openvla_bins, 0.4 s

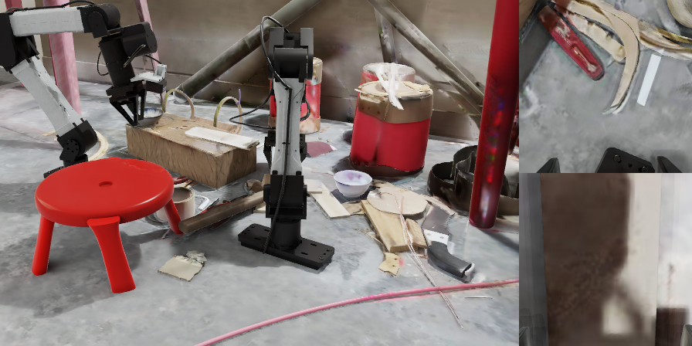R 65 -21 1504, -7 82 57, 99 10 -1, 69. L -300 -136 1330, 24 90 36, -11 40 -91, 44. Camera 603, 0 -92 -40

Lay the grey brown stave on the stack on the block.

128 127 128 129 128 128 168 128 128 128 128 128 128 115
